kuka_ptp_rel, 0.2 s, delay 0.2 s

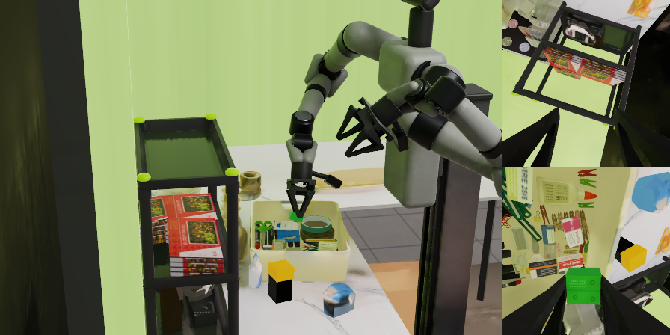R joints -22 63 -62 -133 -69 -18 -48, 278 -31 160, 14 38 -92, 9 92 39, 35. L joints 43 55 104 -139 12 -76 -75, 263 296 465, 72 -18 -67, -5 95 -31, 59. Camera 753 1793 1003, -17 -92 -35, -98 19 0

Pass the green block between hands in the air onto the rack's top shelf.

R: PTP_REL {A1 0.14, A2 0.20, A3 -0.33, A4 -0.31, A5 -1.97, A6 1.62, A7 3.14}
R: GRIP(23.1)
L: PTP_REL {A1 0.21, A2 -1.23, A3 -4.11, A4 -0.66, A5 -2.62, A6 0.12, A7 1.06}
L: GRIP(60.4)
